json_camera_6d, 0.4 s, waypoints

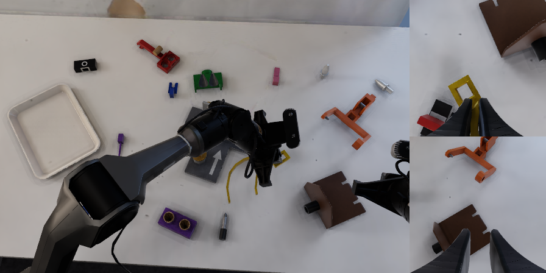R 327 78 650, 13 -20 97, 98 14 -10, 17. L 159 46 831, 53 34 78, 0 91 -41, 7. Camera 873, -2 -43 -90
{"right": {"position": [0.327, 0.078, 0.650], "rotation": [0.120, -0.970, -0.212, 0.984, 0.145, -0.104], "gripper": 0.017}, "left": {"position": [0.159, 0.046, 0.831], "rotation": [0.849, -0.219, -0.480, 0.005, 0.913, -0.408], "gripper": 0.007}}

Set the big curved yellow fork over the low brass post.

{"right": {"position": [0.327, 0.078, 0.650], "rotation": [0.121, -0.970, -0.210, 0.984, 0.145, -0.104], "gripper": 0.016}, "left": {"position": [0.023, -0.041, 0.848], "rotation": [0.779, -0.536, -0.327, 0.420, 0.832, -0.364], "gripper": 0.000}}
